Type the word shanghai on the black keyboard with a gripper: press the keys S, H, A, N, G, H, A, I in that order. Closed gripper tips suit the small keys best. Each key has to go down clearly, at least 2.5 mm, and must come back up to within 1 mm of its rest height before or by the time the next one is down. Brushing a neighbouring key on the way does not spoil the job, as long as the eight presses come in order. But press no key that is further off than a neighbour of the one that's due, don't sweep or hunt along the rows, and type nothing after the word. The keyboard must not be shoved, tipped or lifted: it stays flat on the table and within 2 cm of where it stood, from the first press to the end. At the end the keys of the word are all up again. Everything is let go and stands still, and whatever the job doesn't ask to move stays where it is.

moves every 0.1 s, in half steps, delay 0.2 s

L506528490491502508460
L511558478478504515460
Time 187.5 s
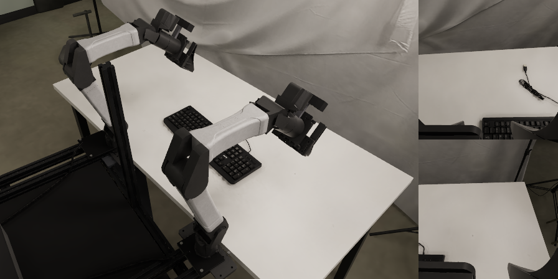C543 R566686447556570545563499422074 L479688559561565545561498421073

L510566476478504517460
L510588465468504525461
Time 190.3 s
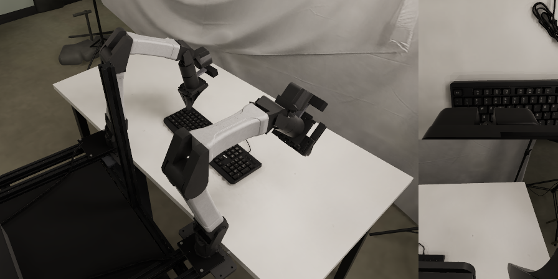C543 R566686447556570545563499422074 L479727542518598506562494422000

L485508494499500510500
L494504497
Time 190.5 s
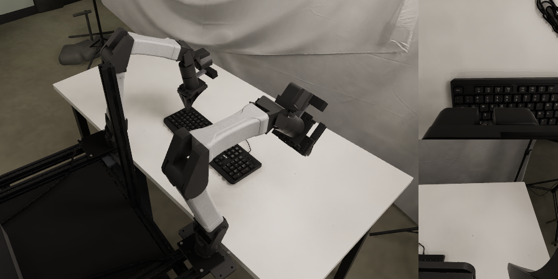C543 R566686447556570545563499422074 L477728542515599505562495422000

L497502499
hold
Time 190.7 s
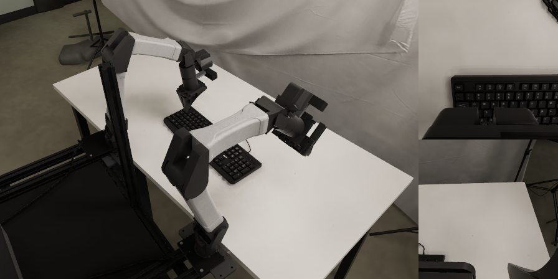C543 R566686447556570545563499422074 L476728541512599505562496422000

hold
hold
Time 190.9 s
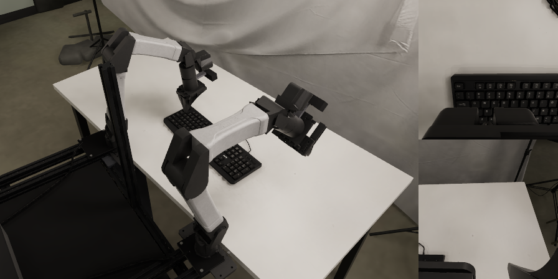C543 R566686447556570545563499422074 L475728541511599505562497422000

L498520497497500506500
L494540494492500514500
L490552490489500518500
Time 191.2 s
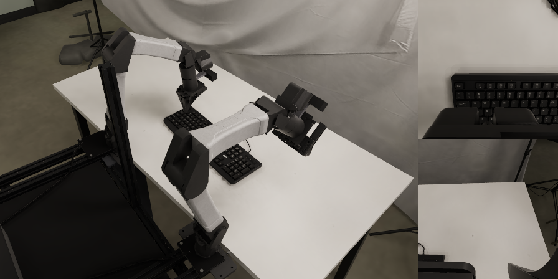C543 R566686447556570545563499422074 L475729541511599505562497422000

L487552489489500518500
L489540488492502514500
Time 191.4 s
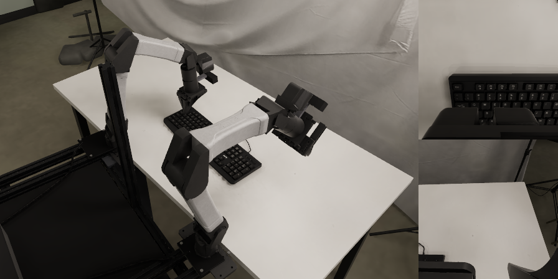C543 R566686447556570545563499422074 L475732541506600502562498422000

L490532490492502511500
L488530491492500511500
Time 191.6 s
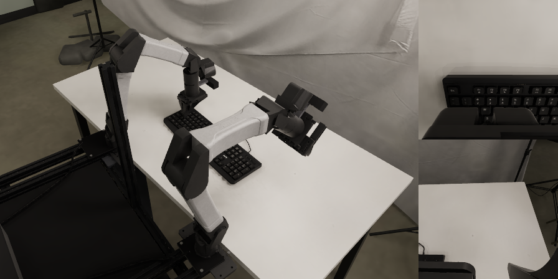C543 R566686447556570545563499422074 L474736540501600500563499422000

L489528492494500510500
L499480498504500491500
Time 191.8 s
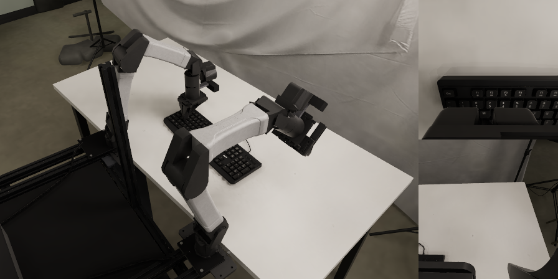C543 R566686447556570545563499422074 L474738540498600498562499422000

L509438504511500475500
L537438479513514474500
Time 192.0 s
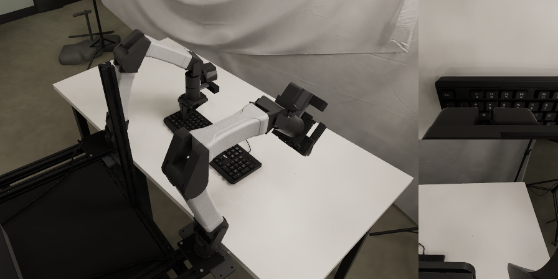C543 R566686447556570545563499422074 L473738540497600497562500422000

L564446455511526475500
L572496425502536492500
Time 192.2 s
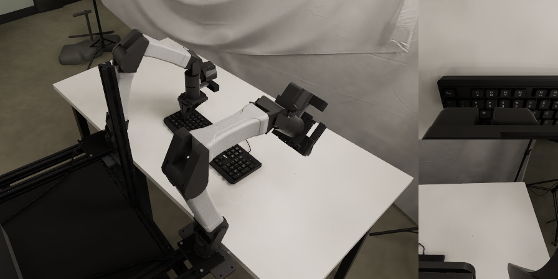C543 R566686447556570545563499422074 L474736540501600500562499422000

L568538413495538507500
L539554439493526516500
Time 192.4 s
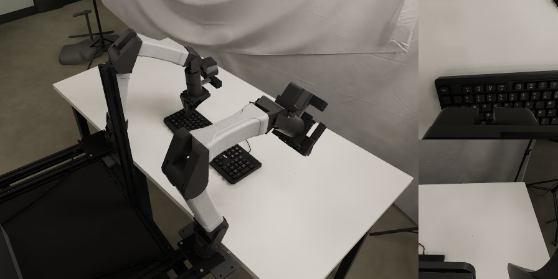C543 R566686447556570545563499422074 L479732536507600503555498417000

L514550464494514515500
L500528488495504507500
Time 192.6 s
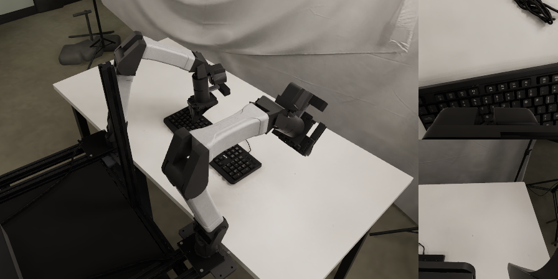C543 R566686447556570545563499422074 L485735528504600501545499411000

L498518501497498504500
L507474505500498488500
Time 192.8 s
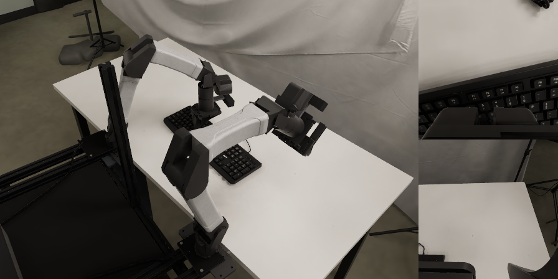C543 R566686447556570545563499422074 L486739525499600500541500409000

L517432506505498472500
L487438542504482475500
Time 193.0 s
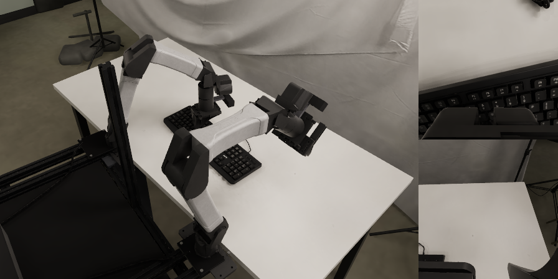C543 R566686447556570545563499422074 L486739525499600499541500409000

L453450579504466482500
L412502600497452502500
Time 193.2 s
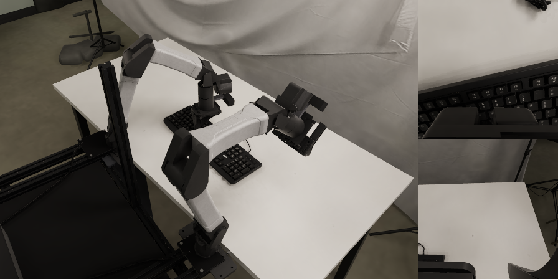C543 R566686447556570545563499422074 L486736526502600500542499409000

L386550599488448520500
L412558556487464521500
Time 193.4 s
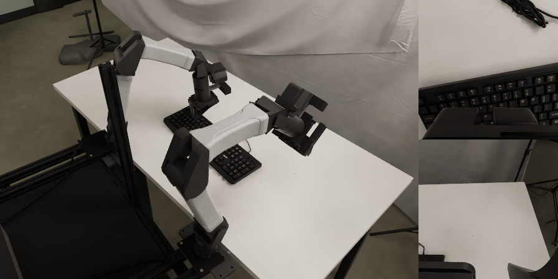C543 R566686447556570545563499422074 L484731533508600503550498414000

L449548524488480516500
L477538499490494510500
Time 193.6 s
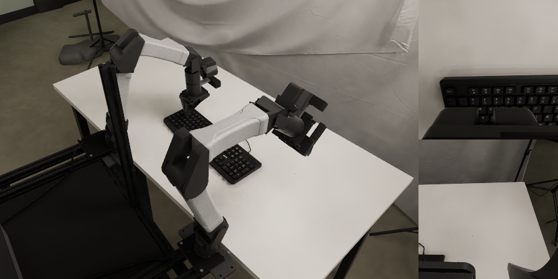C543 R566686447556570545563499422074 L474734541502600501563499422000

L484534493492498509500
L495486498502498492500
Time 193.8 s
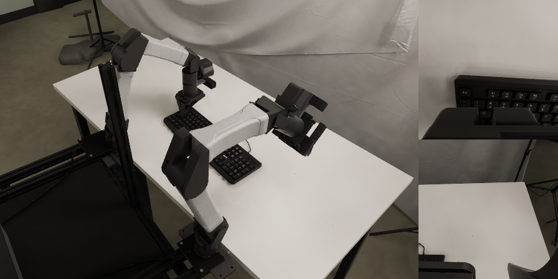C543 R566686447556570545563499422074 L471737543498600498567500426000

L505442504511500475500
L539440464511518475500
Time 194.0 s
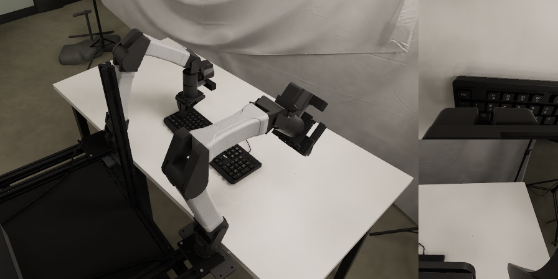C543 R566686447556570545563499422074 L471738543497600498567501426000

L572446425510538474500
L582498380501554493500
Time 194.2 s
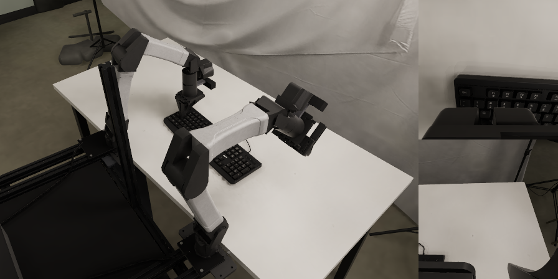C543 R566686447556570545563499422074 L471736543500600500567500425000

L575538359493560508500
L542548403493540513500
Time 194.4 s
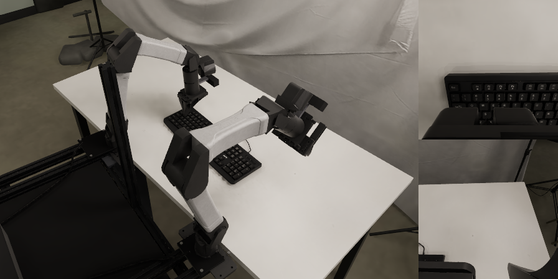C543 R566686447556570545563499422074 L477732537505600503557499418000

L513546446493520513500
L499528487495504507500
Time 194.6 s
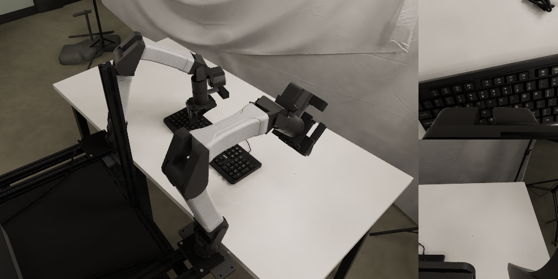C543 R566686447556570545563499422074 L483735525502600501542500409000

L498522501496498505500
L509476504499498487500
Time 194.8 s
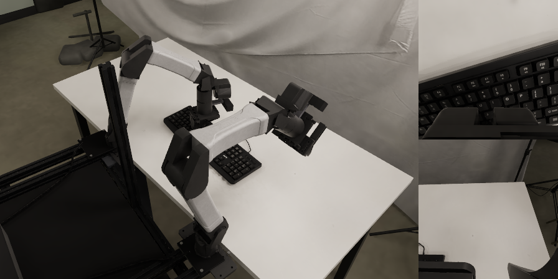C543 R566686447556570545563499422074 L484738521498600500536501407000

L519432505503498469500
L514458533502488478500
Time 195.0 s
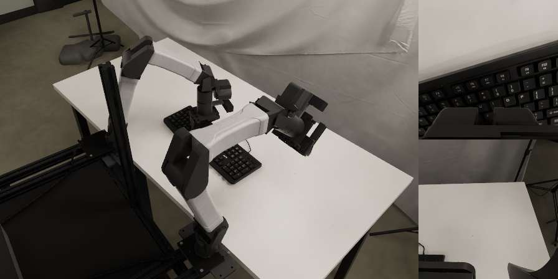C543 R566686447556570545563499422074 L483739521497600500536501407000

L505492562500478491500
L497526559496478505500
